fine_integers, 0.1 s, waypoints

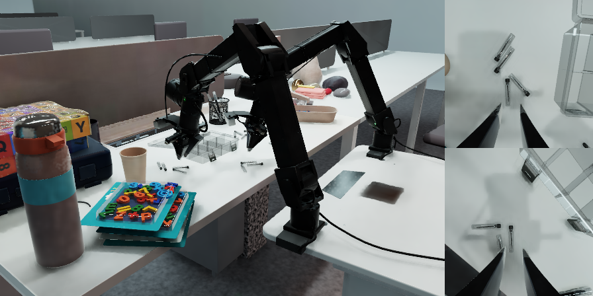R 307 40 55, 18 20 -96, 71 -70 -1, 22. L 424 217 55, 28 0 -96, 3 -100 1, 23. Camera -282 964 465, 56 -75 -36, -80 -60 0
30711,4017,5523,-27736,-11621,-3731,2239,42447,21728,5472,31007,555,4377,2321

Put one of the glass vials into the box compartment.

30479,4551,4764,-27756,-11886,-3525,2177,42753,22225,4724,31112,594,4334,2242
